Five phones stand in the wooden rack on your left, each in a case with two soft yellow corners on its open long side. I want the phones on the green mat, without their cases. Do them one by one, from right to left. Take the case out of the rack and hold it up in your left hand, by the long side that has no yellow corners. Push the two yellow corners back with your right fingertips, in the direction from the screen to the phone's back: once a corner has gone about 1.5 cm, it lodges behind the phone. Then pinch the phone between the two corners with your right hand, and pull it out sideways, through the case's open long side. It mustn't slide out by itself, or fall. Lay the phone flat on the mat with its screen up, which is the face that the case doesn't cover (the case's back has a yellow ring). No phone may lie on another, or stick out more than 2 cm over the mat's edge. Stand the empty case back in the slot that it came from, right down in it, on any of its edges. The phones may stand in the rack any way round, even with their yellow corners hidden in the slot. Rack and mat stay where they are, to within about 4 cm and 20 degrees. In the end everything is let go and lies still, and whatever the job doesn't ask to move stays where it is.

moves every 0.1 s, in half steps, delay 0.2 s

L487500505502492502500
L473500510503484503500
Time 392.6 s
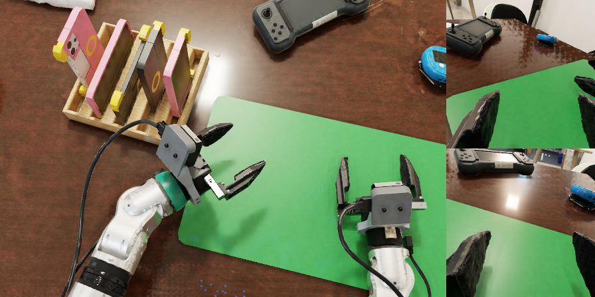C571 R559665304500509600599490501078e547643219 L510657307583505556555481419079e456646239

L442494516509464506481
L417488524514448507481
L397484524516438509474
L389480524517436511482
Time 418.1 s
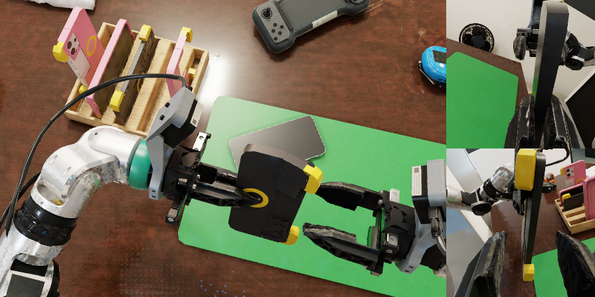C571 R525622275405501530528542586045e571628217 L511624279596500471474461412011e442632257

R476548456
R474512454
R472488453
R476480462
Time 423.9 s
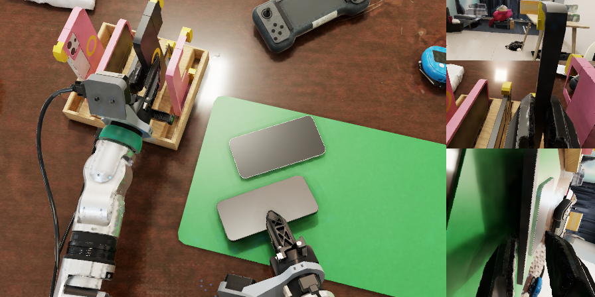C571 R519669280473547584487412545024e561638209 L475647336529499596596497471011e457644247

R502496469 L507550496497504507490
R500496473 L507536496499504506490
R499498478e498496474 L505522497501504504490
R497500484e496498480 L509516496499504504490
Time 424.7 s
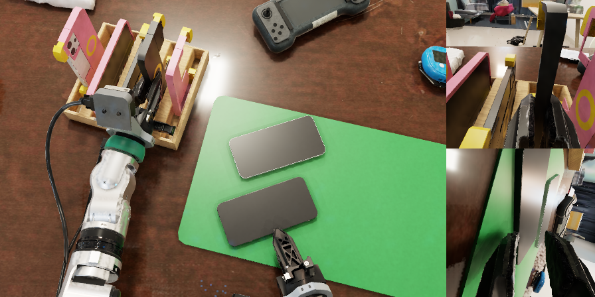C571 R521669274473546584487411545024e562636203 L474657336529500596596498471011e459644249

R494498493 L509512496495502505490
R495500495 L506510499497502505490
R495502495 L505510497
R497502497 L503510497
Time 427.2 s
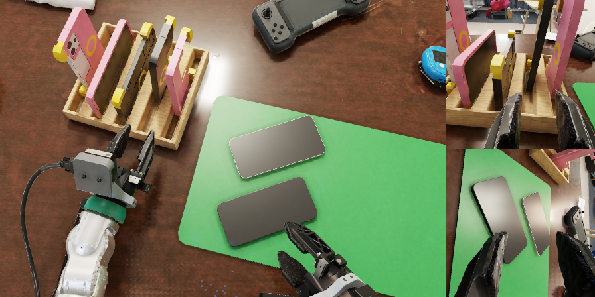C571 R521649270450553569516427567046e571627202 L470658313532503595595500468034e452646226

L492492502
L494496501
L496498501
hold
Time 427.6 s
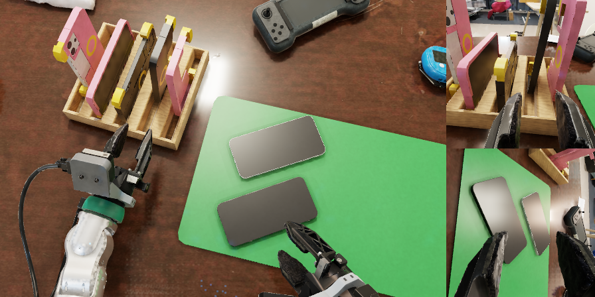C571 R521649270450552569516428567046e571627202 L469657314531502595595500469034e452646225

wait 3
L498500500e500500500
L493502504495500503500e498500502
L483504508489500504500e497498503
L477508509481502506500e493498506
L469508509477502507500e491498508
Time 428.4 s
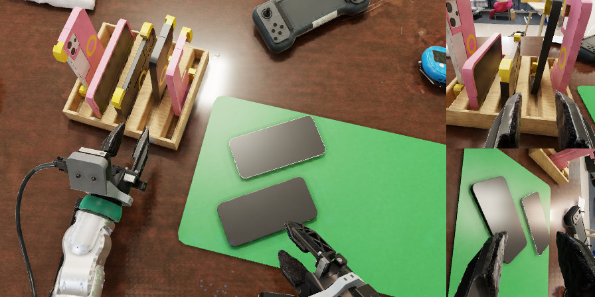C571 R521649270450552569516428567046e571627203 L468657314530504595595500470034e451646226

L467504507477500507500e491498508
L466502503477500507500e493498508
L467502501478500505500e493498508
L473502498482498504500e493498508
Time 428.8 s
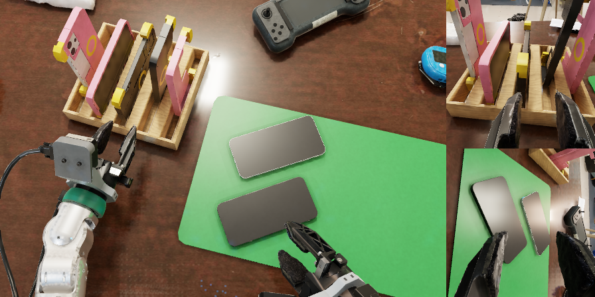C571 R521649270450552569516428567046e571627203 L462658315530517594595499470034e450646226

L481500498488498503500e497498505
L492500500494500501500e499500504
L494500501
hold
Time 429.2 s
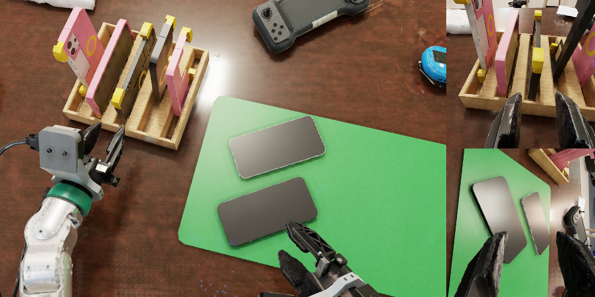C571 R521649270450552569516428567046e571627203 L458658315529526592595497470034e449645227

hold
hold
hold
hold
hold
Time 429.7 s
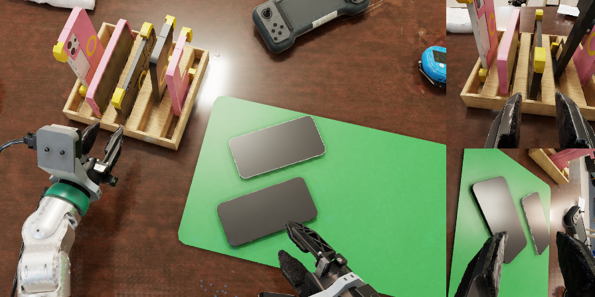C571 R521649270450552569516428567046e571627203 L458658315530526592595497470034e449645227

hold
L502504510
L504504520
L510510539
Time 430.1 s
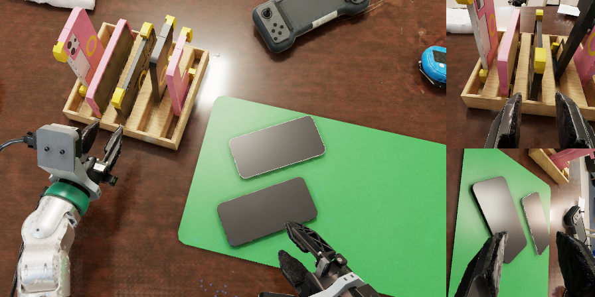C571 R521649270450552569516428567046e571627203 L458658315529526592595498470034e449645228

L518516554
L524524562498500500491
L524528562497500503491
L524526554497500503495
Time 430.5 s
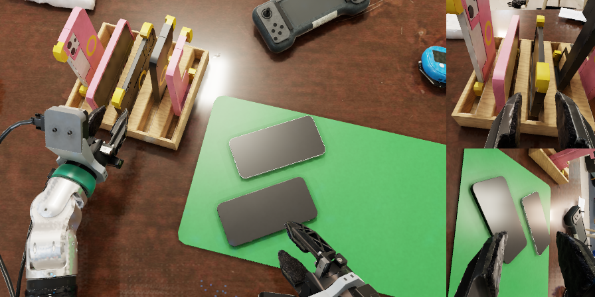C571 R521649270450552569516428567046e571627203 L460659323530526592595497470033e451645235

L521524549
Re491510494 L515518532
Re488510492 L512512518
L508504507502502502474
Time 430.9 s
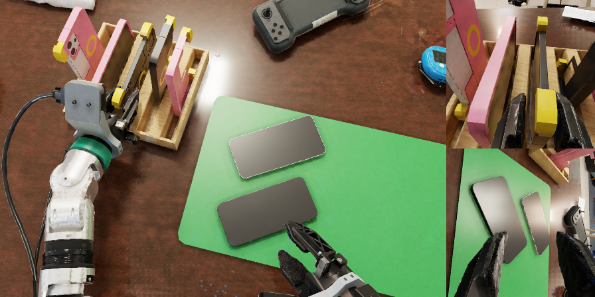C571 R521649270450552569517428567046e571627202 L463663333529527592596497470026e453644245

L507496505502502502474
L507494503502502500488
L507494503502502500490
L507494503502502500490
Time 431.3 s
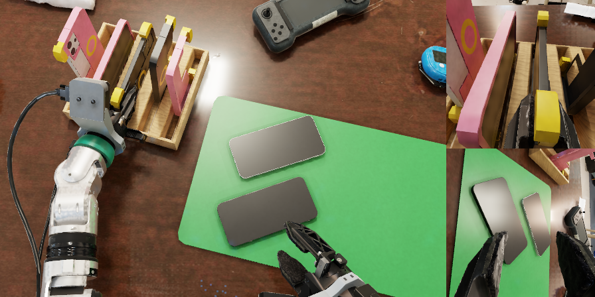C571 R521649270450552569517428567046e570628202 L464665334529528592596497471011e454644247

L507494503502502500490
L507494503
L505494503
R500498502498500502500 L502480502
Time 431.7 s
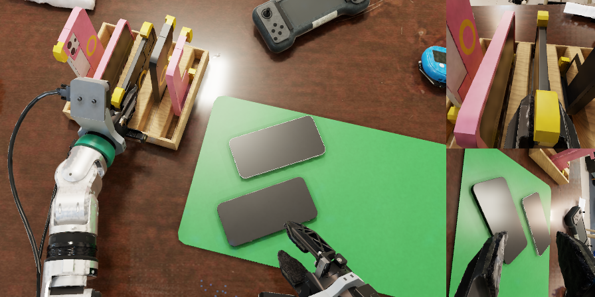C571 R521649270450553569517428567046e569628202 L464665334529528591595498470011e454644247

R500496502497502507500 L500468502
R501490506494508522500 L502434508508500498490
R500482510491512537500 L503410512513500495490
R503472516489518552500e474520483 L505390525536500486490
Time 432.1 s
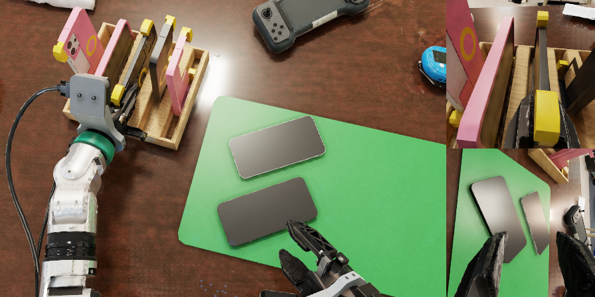C571 R521649271450552569519429567046e569629201 L464662334529529591595499470011e454644247

R504466520488522560500e468526484 L510380539555500480490
R509464523487522564500 L506378536569498477490
R511464522485522565500 L503380526569498477490
R515464523485522565500 L498384511571498477490
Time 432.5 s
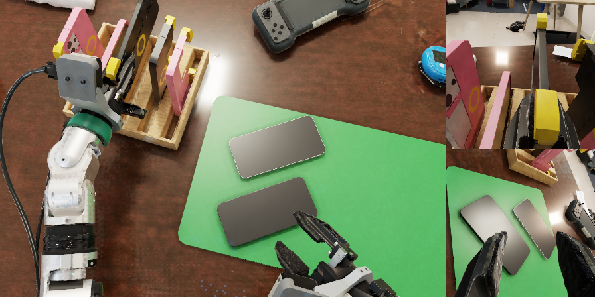C571 R522644273444540572547443568046e564632199 L466644339531506595595498469011e455642250

R519464522485522565500 L496384499571498477490
R522466524483522565500 L504394481568504475490
R521468522484522567500 L514400468568510475490
R523470524484522567500 L563436460545530480490
